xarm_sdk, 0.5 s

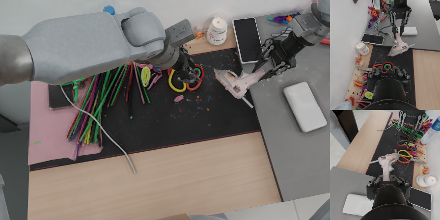R 415 -344 124, -11 45 -89, 97 23 0, 28. L 458 -175 135, 1 -48 -88, -100 -6 3, 43. Camera 104 -2 989, 30 -7 -95, -23 -97 0
right.set_servo_cartesian([415.1, -343.8, 123.8, 180.0, -27.7, 103.5])
right.set_gripper_position(238)
left.set_servo_cartesian([457.6, -174.6, 135.1, 178.3, -28.9, -85.8])
left.set_gripper_position(361)

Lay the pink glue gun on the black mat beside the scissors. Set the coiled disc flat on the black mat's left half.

right.set_servo_cartesian([425.0, -336.6, 106.0, 180.3, -28.3, 82.8])
right.set_gripper_position(0)
left.set_servo_cartesian([440.9, -132.8, 127.8, 174.0, -19.7, -66.9])
left.set_gripper_position(315)
